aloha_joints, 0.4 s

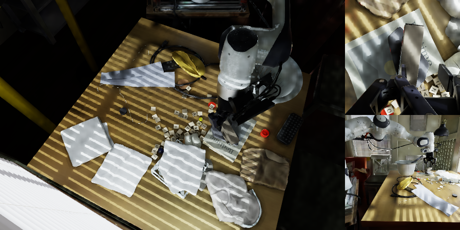R joints 23 64 -40 -61 46 123 134, 825 22 125, 20 7 -98, 48 -88 3, 50. Camera 1143 -170 834, -45 1 -89, 1 100 0
[0.406, 1.109, -0.704, -1.057, 0.800, 2.138, 2.344, 0.57]

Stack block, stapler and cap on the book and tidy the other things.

[0.362, 1.041, -0.711, -1.153, 0.742, 2.110, 2.011, 0.57]
